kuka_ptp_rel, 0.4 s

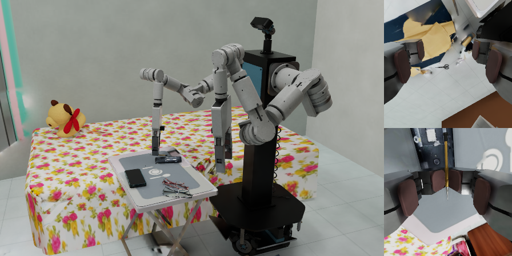R joints 159 -100 62 52 -150 106 -127, 591 -134 43, 12 17 -98, 37 91 20, 13. L joints -148 -74 112 -107 -70 150 -24, 433 434 223, -9 -3 -100, -66 -75 8, 102. Camera 1028 1678 881, -32 -88 -34, -94 34 0

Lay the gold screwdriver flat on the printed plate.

R: PTP_REL {A1 -1.58, A2 -6.40, A3 4.97, A4 -6.25, A5 -5.70, A6 -12.01, A7 12.50}
R: GRIP(13.1)
